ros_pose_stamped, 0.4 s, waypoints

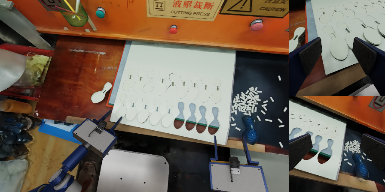R 393 -403 174, 94 -1 -34, 10 -94 33, 86. L 432 71 98, 76 -33 -56, -40 -92 0, 53. Camera 372 -119 776, 25 10 -96, 14 -99 -6
right_pose: {position: {x: 0.3931, y: -0.4029, z: 0.1743}, orientation: {x: 0.806, y: 0.138, z: 0.565, w: 0.105}}
right_gripper: {position: 0.0860}
left_pose: {position: {x: 0.4321, y: 0.0713, z: 0.0985}, orientation: {x: 0.864, y: -0.182, z: 0.459, w: 0.094}}
left_gripper: {position: 0.0530}

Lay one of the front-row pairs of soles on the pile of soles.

right_pose: {position: {x: 0.3931, y: -0.4031, z: 0.1743}, orientation: {x: 0.806, y: 0.138, z: 0.565, w: 0.105}}
left_pose: {position: {x: 0.4399, y: 0.0614, z: 0.0619}, orientation: {x: 0.865, y: -0.184, z: 0.457, w: 0.098}}
left_gripper: {position: 0.0517}
